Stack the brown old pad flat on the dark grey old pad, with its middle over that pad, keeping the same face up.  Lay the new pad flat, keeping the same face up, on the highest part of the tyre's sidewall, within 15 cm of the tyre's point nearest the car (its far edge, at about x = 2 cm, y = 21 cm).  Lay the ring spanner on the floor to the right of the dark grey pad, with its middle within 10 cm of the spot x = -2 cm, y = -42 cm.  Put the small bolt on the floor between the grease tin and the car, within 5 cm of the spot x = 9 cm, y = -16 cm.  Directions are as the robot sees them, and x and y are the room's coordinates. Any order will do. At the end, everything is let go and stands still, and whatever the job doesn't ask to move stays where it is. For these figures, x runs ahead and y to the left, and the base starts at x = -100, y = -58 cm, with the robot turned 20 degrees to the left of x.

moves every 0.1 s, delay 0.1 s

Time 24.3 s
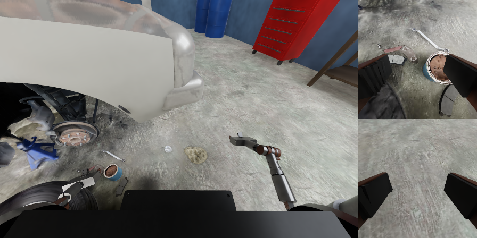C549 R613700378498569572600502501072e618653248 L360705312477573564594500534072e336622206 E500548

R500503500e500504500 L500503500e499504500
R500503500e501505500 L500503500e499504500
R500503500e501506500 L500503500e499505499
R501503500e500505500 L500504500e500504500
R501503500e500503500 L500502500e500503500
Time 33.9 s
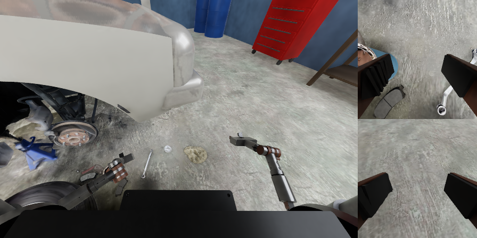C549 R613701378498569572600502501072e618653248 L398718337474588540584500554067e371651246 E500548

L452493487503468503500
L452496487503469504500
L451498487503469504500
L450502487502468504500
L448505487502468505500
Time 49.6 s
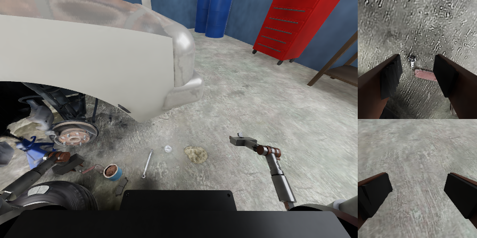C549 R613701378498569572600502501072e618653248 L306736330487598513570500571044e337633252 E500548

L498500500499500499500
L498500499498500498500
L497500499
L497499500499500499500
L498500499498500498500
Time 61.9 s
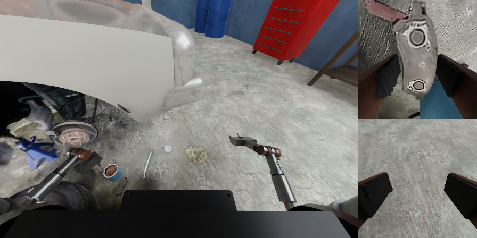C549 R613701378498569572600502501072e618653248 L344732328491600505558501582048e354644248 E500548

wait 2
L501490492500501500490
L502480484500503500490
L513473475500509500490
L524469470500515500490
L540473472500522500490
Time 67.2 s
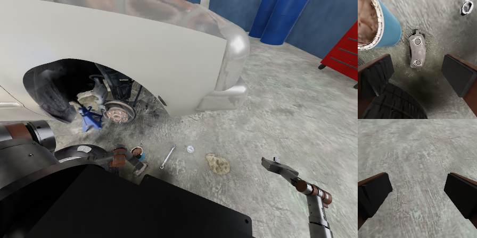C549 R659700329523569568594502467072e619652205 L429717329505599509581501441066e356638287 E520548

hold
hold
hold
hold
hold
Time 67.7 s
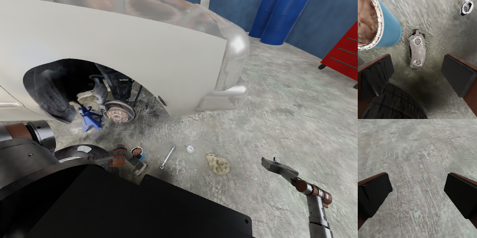C549 R659700329523569568594502467072e619652205 L429717329505599509581501441066e356638287 E520548

hold
hold
hold
hold
hold
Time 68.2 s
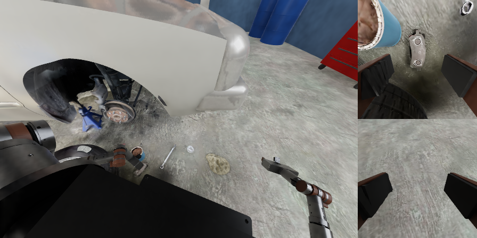C549 R659700329523569568594502467072e619652205 L429717329505599509581501441066e356638287 E520548

done
